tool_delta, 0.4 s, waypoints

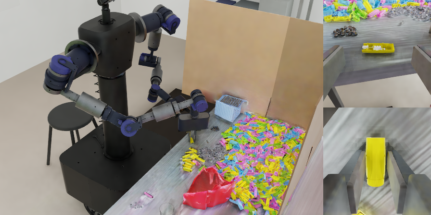R 163 1269 1558, -2 99 13, 99 0 15, 19. L 170 1251 1711, 67 25 -70, -72 0 -69, 60. Camera 1287, 0 56 83, 100 0 0

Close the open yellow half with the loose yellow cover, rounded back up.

R502499487500500500493 L500500500500500500499
